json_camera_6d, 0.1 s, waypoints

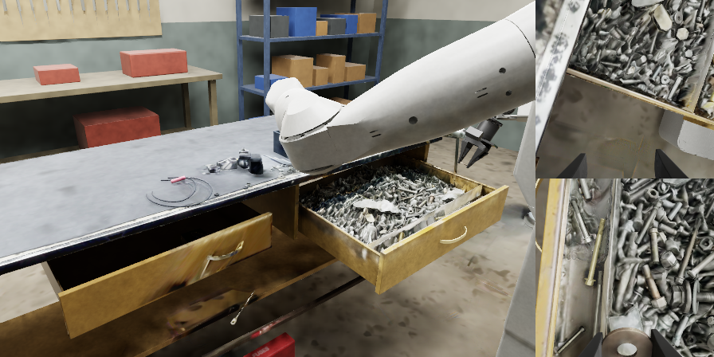R 642 -52 1295, -45 86 26, -63 -51 59, 27. L 133 -56 1156, 41 75 51, 79 -2 -61, 39. Camera 479, 0 -92 -40
{"right": {"position": [0.642, -0.052, 1.295], "rotation": [-0.634, -0.102, -0.767, -0.631, -0.505, 0.589], "gripper": 0.027}, "left": {"position": [0.133, -0.056, 1.156], "rotation": [0.453, -0.655, 0.604, 0.789, -0.020, -0.614], "gripper": 0.039}}

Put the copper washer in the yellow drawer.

{"right": {"position": [0.672, -0.044, 1.313], "rotation": [-0.709, -0.015, -0.705, -0.626, -0.447, 0.639], "gripper": 0.022}, "left": {"position": [0.100, -0.065, 1.161], "rotation": [0.492, -0.571, 0.657, 0.818, 0.044, -0.574], "gripper": 0.040}}
